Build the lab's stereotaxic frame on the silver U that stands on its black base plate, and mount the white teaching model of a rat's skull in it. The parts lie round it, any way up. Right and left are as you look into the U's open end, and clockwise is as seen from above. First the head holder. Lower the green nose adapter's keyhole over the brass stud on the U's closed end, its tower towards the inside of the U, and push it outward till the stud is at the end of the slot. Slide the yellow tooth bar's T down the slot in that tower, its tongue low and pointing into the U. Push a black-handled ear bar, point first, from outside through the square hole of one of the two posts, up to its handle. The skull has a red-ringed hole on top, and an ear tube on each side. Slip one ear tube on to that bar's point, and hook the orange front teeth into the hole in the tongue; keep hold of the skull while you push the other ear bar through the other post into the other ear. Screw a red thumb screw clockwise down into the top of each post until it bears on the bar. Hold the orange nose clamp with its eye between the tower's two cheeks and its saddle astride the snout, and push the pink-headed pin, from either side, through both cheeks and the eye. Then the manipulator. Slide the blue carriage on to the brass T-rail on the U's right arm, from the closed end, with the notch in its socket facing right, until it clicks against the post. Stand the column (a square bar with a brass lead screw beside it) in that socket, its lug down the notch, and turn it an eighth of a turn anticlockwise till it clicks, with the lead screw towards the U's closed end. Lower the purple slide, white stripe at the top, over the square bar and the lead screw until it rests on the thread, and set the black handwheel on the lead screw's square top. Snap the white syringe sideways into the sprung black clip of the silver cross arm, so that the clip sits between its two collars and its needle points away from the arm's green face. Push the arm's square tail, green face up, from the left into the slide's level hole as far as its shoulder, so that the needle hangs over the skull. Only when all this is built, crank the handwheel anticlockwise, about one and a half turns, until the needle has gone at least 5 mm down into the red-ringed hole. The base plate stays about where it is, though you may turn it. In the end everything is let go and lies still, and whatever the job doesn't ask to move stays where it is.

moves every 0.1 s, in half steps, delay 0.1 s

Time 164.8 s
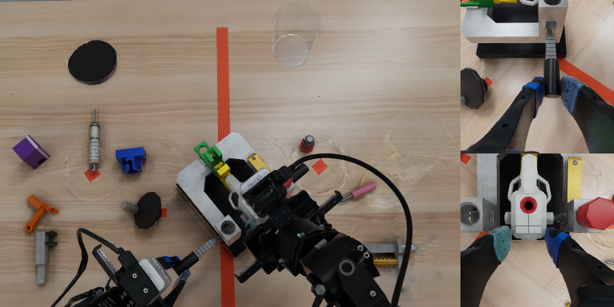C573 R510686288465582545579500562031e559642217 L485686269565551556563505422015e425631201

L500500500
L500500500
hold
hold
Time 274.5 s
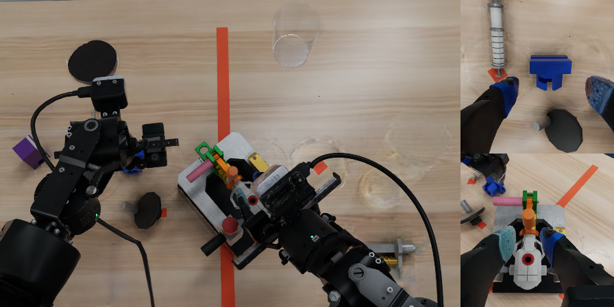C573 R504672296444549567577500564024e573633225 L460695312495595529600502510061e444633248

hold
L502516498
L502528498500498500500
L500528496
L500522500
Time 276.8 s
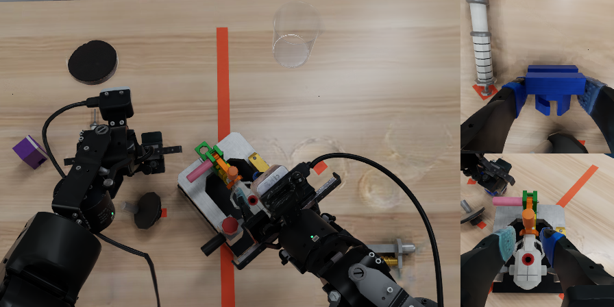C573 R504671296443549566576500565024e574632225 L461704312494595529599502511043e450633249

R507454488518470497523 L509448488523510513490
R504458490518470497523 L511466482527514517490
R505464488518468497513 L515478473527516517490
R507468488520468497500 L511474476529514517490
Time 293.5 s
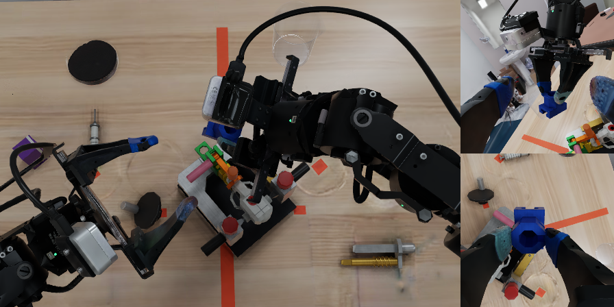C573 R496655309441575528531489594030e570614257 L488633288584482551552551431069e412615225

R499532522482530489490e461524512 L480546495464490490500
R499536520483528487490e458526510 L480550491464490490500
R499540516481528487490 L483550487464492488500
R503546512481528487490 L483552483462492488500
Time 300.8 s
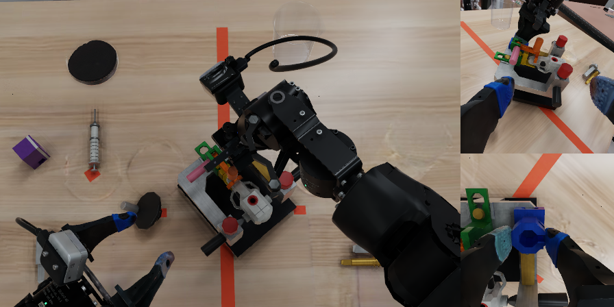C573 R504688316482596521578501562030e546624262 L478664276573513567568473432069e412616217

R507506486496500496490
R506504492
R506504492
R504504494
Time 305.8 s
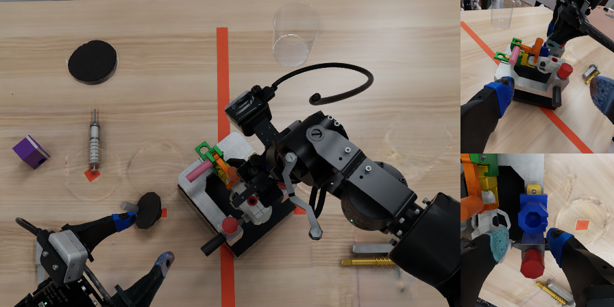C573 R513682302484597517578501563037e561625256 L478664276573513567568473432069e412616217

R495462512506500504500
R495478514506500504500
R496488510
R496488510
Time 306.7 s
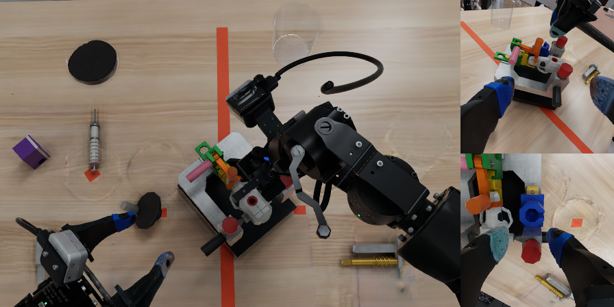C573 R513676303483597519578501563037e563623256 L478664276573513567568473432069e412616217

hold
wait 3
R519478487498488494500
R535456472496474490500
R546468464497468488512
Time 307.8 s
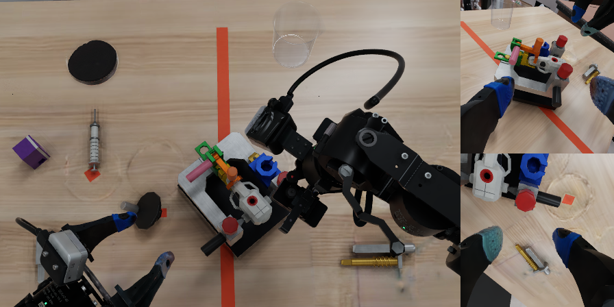C573 R524672294489599511555497583048e573617253 L478664276573513567568473432069e412616217

R548536456495464486500
R531528467494478492500
R529530469494480492500
R538538464494472490500
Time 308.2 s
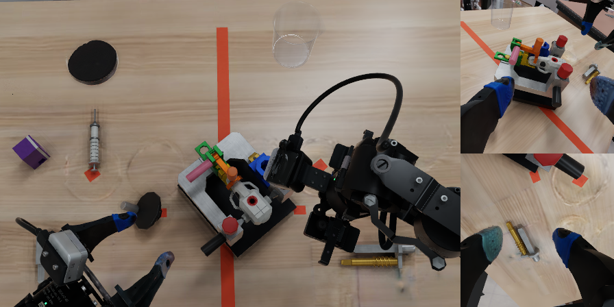C573 R532677288494600507537495593048e577615249 L478664276573513567568473432069e412616217

R534534465494478490500e509514474
R533536467494478490500e507518472
R534540465494474492500
R531534467494480492500
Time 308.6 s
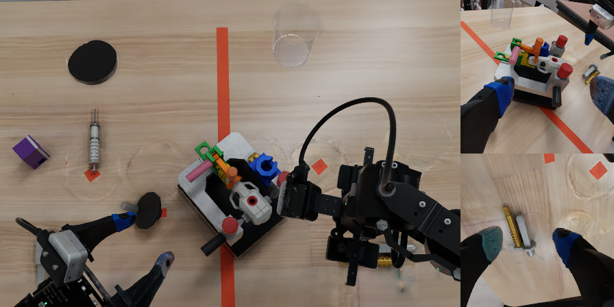C573 R538684282500600505519495598048e579617245 L478664276573513567568473432069e412616217

R529532471494484492500
R525534475496482494500
R527534473494484492500
R523528477496488492500e501514482
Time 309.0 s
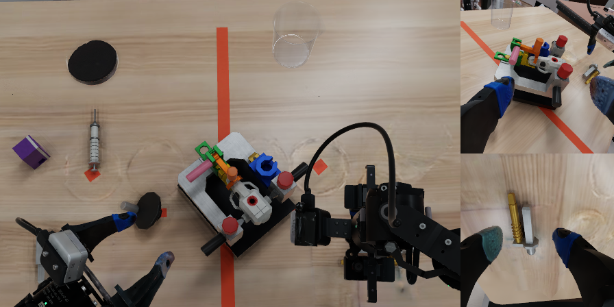C573 R543690278504600503506496600048e581617242 L478664276573513567568473432069e412616217

R515518483498492496500e501514484
R507518488496496498500
R506518494
R504520494498496498500
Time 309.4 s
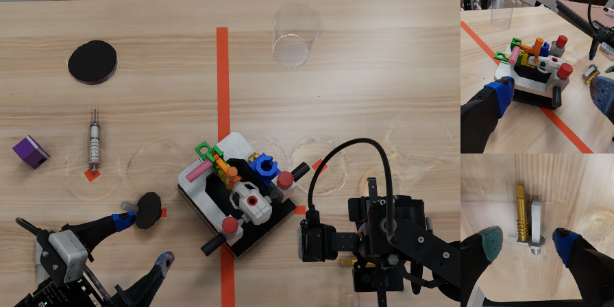C573 R547693275507600502502498600048e581619240 L478664276573513567568473432069e412616217

R498520492
R494518492
R494520490
R494516492498496500500
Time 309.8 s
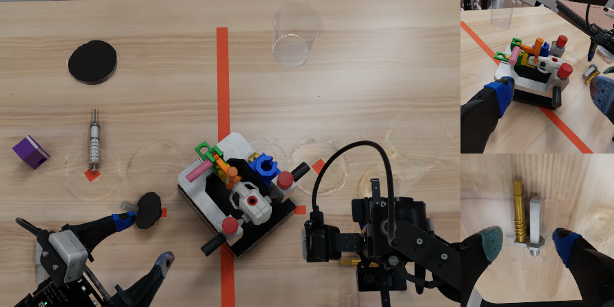C573 R548696275508600503501497600048e581619239 L478664276573513567568473432069e412616217

R494510492
R492506494
R490504494
R490504494
R492504494
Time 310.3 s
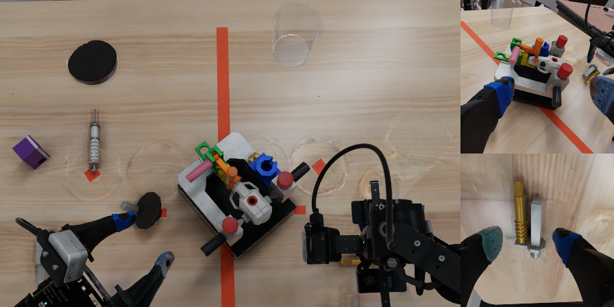C573 R548697275508600502500498600048e581620239 L478664276573513567568473432069e412616217

R494504496
hold
hold
hold
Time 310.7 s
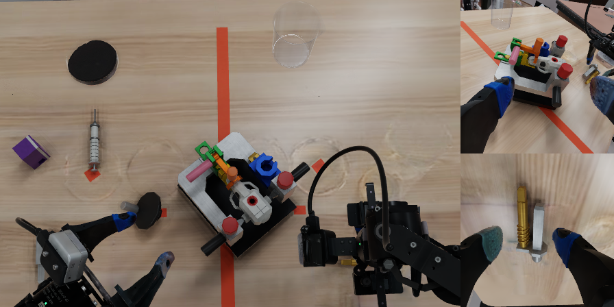C573 R547697274508600502499498600048e580620239 L478664276573513567568473432069e412616217

hold
R498512500504502498500
R496524500510506494500
R494520496506504496500
R498516498
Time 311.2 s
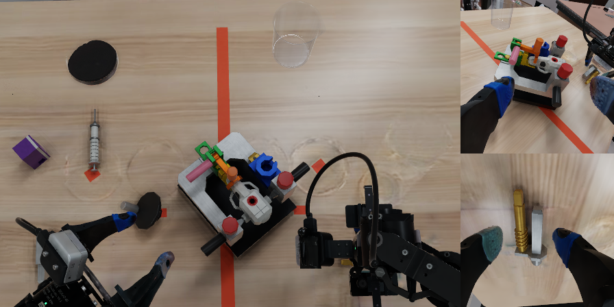C573 R547700274510599506501494600048e579622239 L478664276573513567568473432069e412616217

R502516506
R502516504e492514492
R500516500e492514490
R500514500
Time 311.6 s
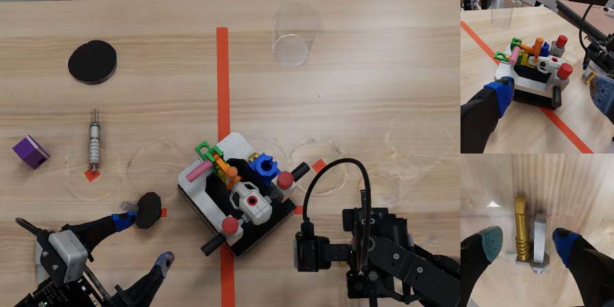C573 R547704274511599506500494600048e578624239 L478664276573513567568473432069e412616217

R500514502
R500514502
R500508502500500502460
R500502502500500502460
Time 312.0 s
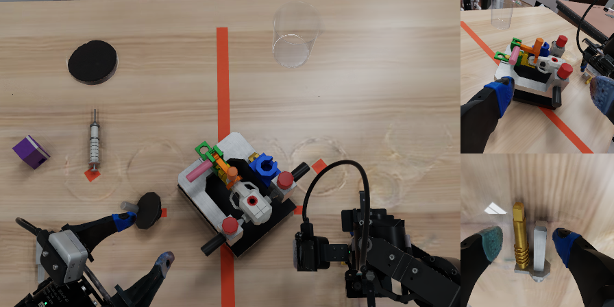C573 R547706275511599506501494600041e577625238 L478664276573513567568473432069e412616217

R502500502502502500465
R502500502500502500468
R502498502500500500468
R502500502500500500468
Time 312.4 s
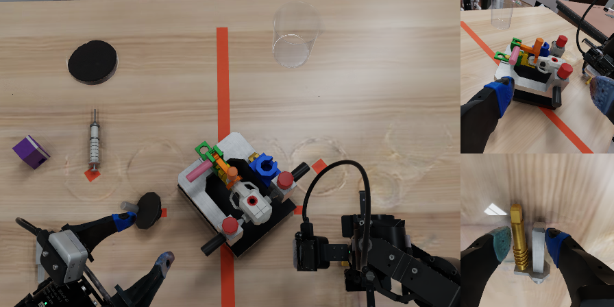C573 R547706275510599506501494600032e577625238 L478664276573513567568473432069e412617217

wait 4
R492470498502496506490 L506498498514504503500
R484442497501492512490 L512496497530508505500
R488452499502492508490 L508502498520506503500
R484462507505488512490 L508502498520504503490
R472464499505480522490 L512498497530508505490
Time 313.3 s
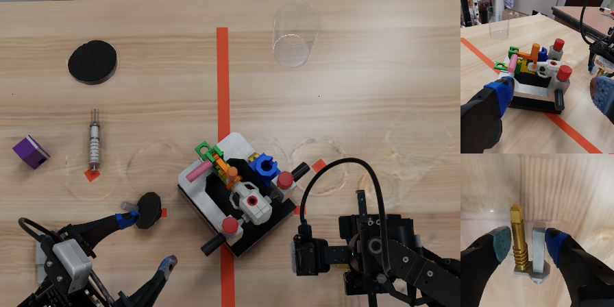C573 R543699273502600505496495600032e580622237 L479663276575506565565485426067e413619217

R464458498507478528490 L516498495534510506494
R464456498507478528490 L512500499536508506500
R464456498507476528490 L512498501536508506500
R466456498507478526490 L514500499536508508500
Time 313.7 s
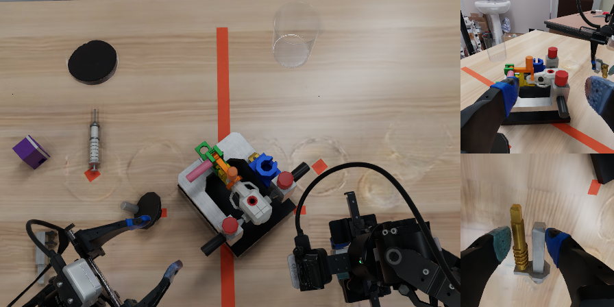C573 R535692271481598507482490598032e584617235 L482663274580493560560506420060e416623218

R466458498505478526490 L514498499536508508500
R462456496505476528490 L514498499536508506500
R464456498505478528490 L514498499538510506500
R466458494505478528490 L514498499536510506500
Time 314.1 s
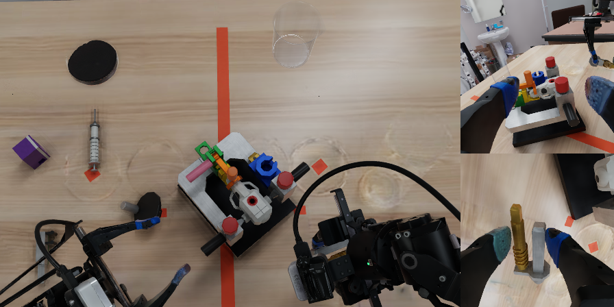C573 R526683271460592505470482594032e586613234 L485662273584483551554529421060e420627220

R466460492505478526490 L514498499536508508500e522520507
R464460494505478526490 L514498499538508508500e522520507
R462458494505478528490 L512496501536508506500
R464460494505478528490 L512500499536508506500
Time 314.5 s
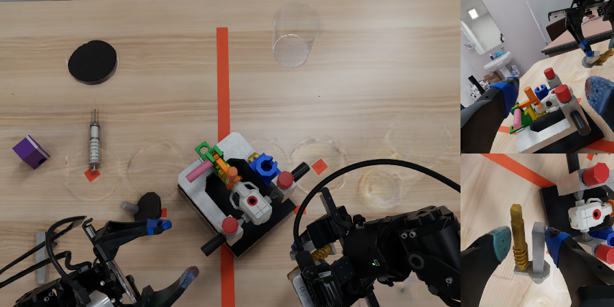C573 R518675268442581499459472587032e587611235 L488662271589475539546551428060e423631222

R466460496505478528490 L514496501538508506500
R464460496505480528490 L514498501536508506500
R460458494505480530490 L508496502522506503500
R456458492505476530490 L502498504508502502500
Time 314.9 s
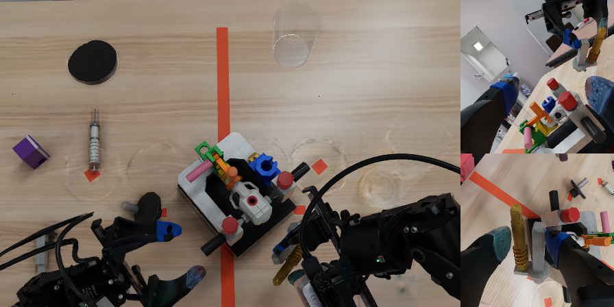C573 R511667266428569491453461579032e587611236 L491662270592471527540569439060e427633225

R456458494505476530490
R456458496505478530490
R460460494505480528490
R466466494505482524490
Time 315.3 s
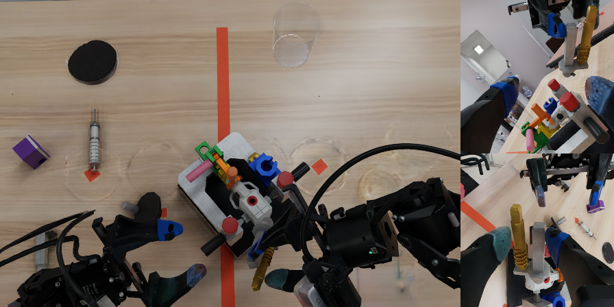C573 R503659264418553480450450571032e585613239 L491662270592471526539570440060e427634226

R472472497503484520490 L500500502
R482482499501492512490e490516504
R484484499504494510490e492516500
R484482495501492512490
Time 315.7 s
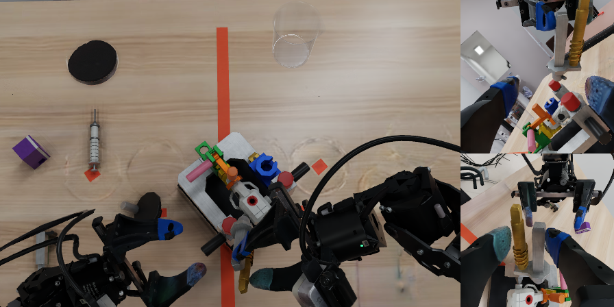C573 R499655263415545473450444566032e583615241 L491662271592471526539570441060e427634226

R482480495501492514490
R484482497501492512490
R484482497502492510490 L498500500
R484482499504492510490
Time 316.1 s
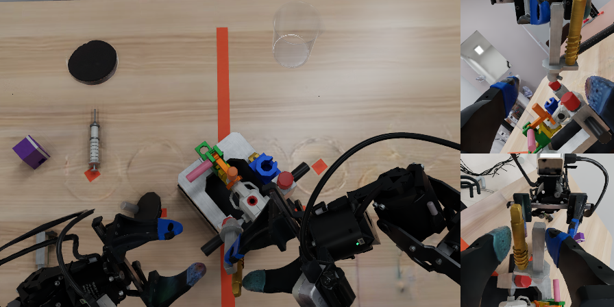C573 R497653262413539469450440563032e581616242 L491662271592471526539570441060e427634226

R486484497504494510490
R490488498502496506490
R494492500
R496494500
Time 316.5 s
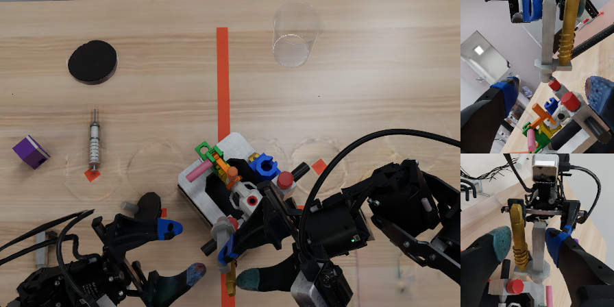C573 R496651262413536467451438561032e580617243 L491662271592471526539570441060e427634226

R496494498
R496494498
R496494500
R496494500
R498496500
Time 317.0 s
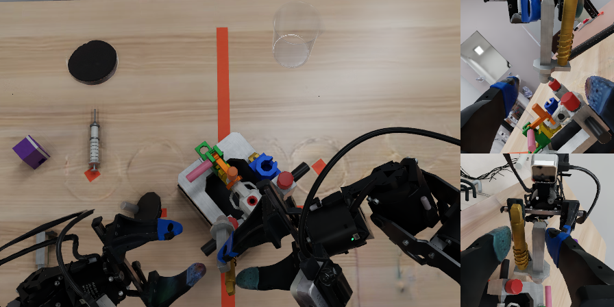C573 R495651262413536467451438561032e580617243 L491662271592471526539570441060e427634226

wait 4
L510500502
L522500505500502498500
L528498507502504498500
L528498509
L526498509
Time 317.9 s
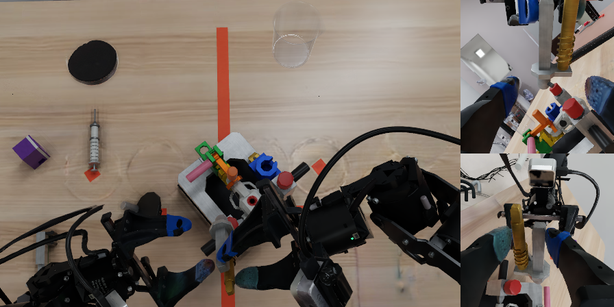C573 R495651262413536467451437561032e580617244 L494661272592469525540571442060e429635227

L524496505
L520494501500502498500
L516494499
L516496501
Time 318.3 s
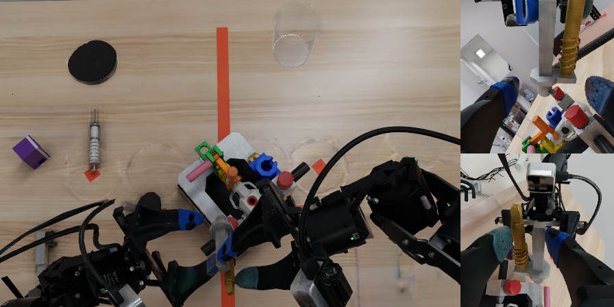C573 R495651262413535467451437561032e580617244 L497660273592469525540571442060e430635228

L516496503
L518494501
L518496501
L514498499500502500460
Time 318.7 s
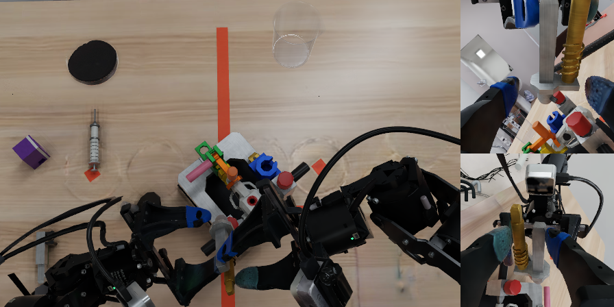C573 R495651262413535467451437561032e580617244 L500660274592469525540571442060e431636229

L508498498500502500460
L504500498500500500460
L504498500500500500460
L504498498500500500460
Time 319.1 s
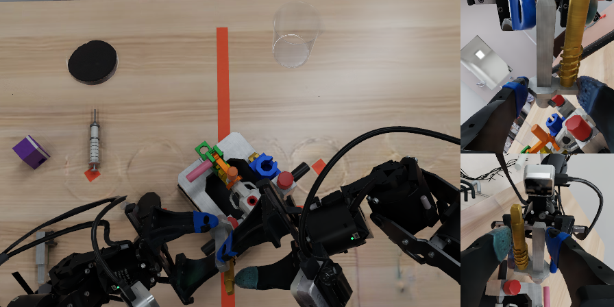C573 R495650262413535467451437561032e580617244 L501660274592469524539571442043e431636229

L504498498500500500460
L504500498
L504500498
hold
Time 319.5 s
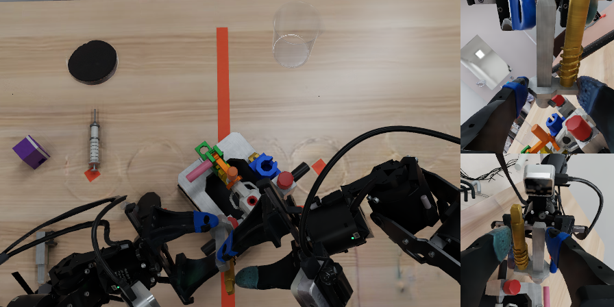C573 R495650262413535467451437561032e580617244 L501660274592469524539571442043e431636229

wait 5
R500500500500500500518
R502500500500500500518
R502500500500500500515
L494500502
R520494509 L494500504
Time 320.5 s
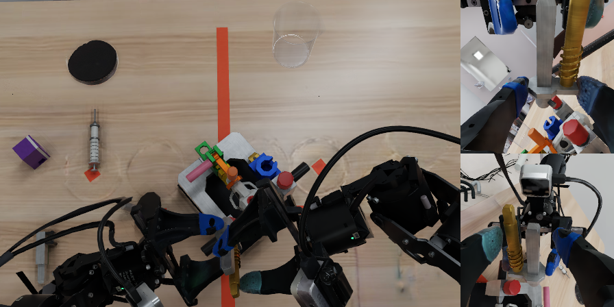C573 R495650262413535467451437561049e580617244 L502660273592470523538572442043e432636229

R537488518502502500500 L494500502
R547488522 L496500502
R549490524502504496500
R525480527514510491500 L486502509503506514490
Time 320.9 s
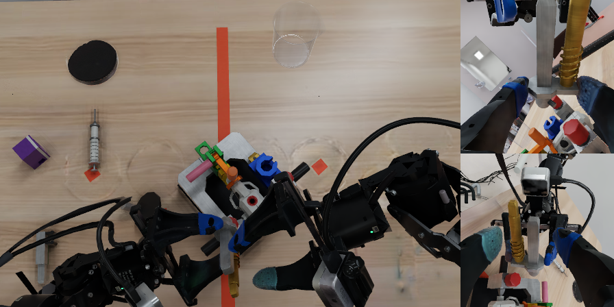C573 R500647263412533465452436560049e582614243 L502660273592469523538572442043e431635230

R504474534527516487500 L473504519507514526490
R491476528533514487480 L463504526510514535490
R491490528533516487480 L461502528510514535490
R493498528531516487489 L459504522508516534490
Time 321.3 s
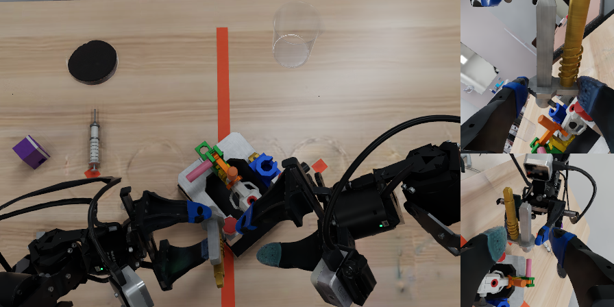C573 R500644270413545481452430553035e585611241 L497661277598485515521579443043e427631233

R495502528531516485500 L457502526510514535490
R493508526531516485500 L457502526511514533490
R493510526531516487500 L457502526511514533490e487476515
R493512526529514487500 L457504526510514535490e491478516
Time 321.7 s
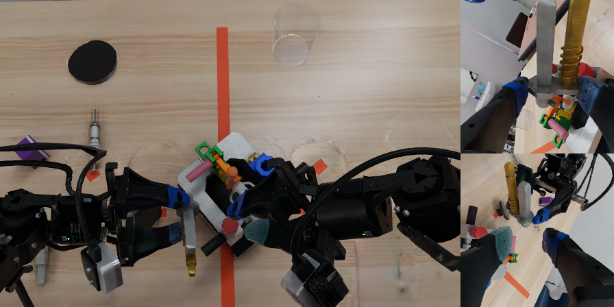C573 R498645275416555502451424542030e585611240 L489662280600508502494584447043e423624237

R491512526531514487500 L457500530511512533490
R487514525531514487500 L463498532511512533490
R485514521529514489500e492510510 L467498533510512535490
R485514523529514489500e487512511 L475500529510514535490
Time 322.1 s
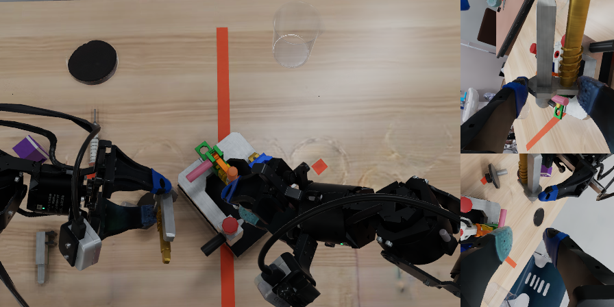C573 R496647282423560524448420531030e584613240 L481664285594532493469583454043e421619242

R487516523531512487500 L483498531511514533490
R485516523531512487500 L494496534511514533490
R485522519529514487500 L506494534509514532490
R490516508514508493500 L524492537511514533490e530494537
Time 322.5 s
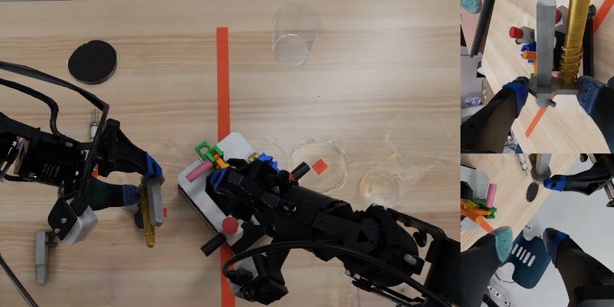C573 R494650288432558546443420518030e581616242 L477665290583555487445575463043e423615247

R496510498 L530494539511514531490e536498538
R502504500 L527490527507508514490
L523490521506504510490
L519498517503502512490
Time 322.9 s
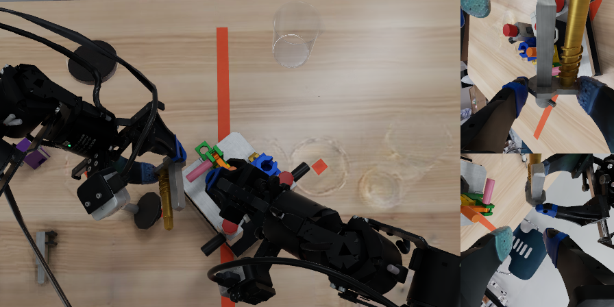C573 R493652289434557549442420516029e579619243 L482664295571568483430566472043e428613254

L519496519505504512490
L519496515504504508490
L513496515504502508490
L511498513502502508490
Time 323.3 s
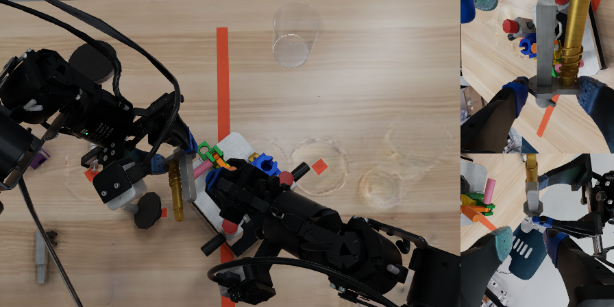C573 R493652289435557549442420516029e579619243 L485663298566573483425561475043e432612257

L511498513504502506490e518504509
L511498513504502506490e516506507
L512496509502500504490
Re498508494 L508498504
